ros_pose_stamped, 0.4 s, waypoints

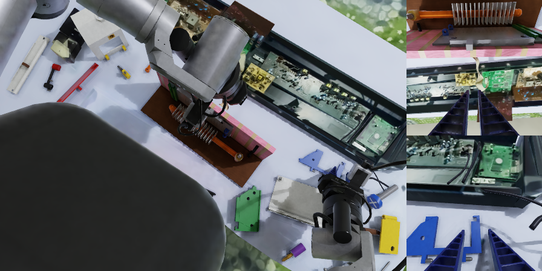R 417 -360 17, 73 8 -68, 11 -99 0, 37. L 389 27 212, 18 -1 -98, 8 100 0, 16. Camera 145 -71 989, 15 10 -98, 54 -84 0
right_pose: {position: {x: 0.4169, y: -0.3602, z: 0.0174}, orientation: {x: -0.915, y: -0.048, z: -0.401, w: 0.021}}
right_gripper: {position: 0.0371}
left_pose: {position: {x: 0.3892, y: 0.0265, z: 0.2118}, orientation: {x: 0.041, y: 0.995, z: -0.001, w: 0.090}}
left_gripper: {position: 0.0162}

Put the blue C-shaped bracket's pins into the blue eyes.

right_pose: {position: {x: 0.4213, y: -0.3597, z: 0.0114}, orientation: {x: -0.915, y: -0.045, z: -0.401, w: 0.016}}
right_gripper: {position: 0.0385}
left_pose: {position: {x: 0.3894, y: 0.0266, z: 0.2120}, orientation: {x: 0.047, y: 0.995, z: -0.003, w: 0.090}}
left_gripper: {position: 0.0165}
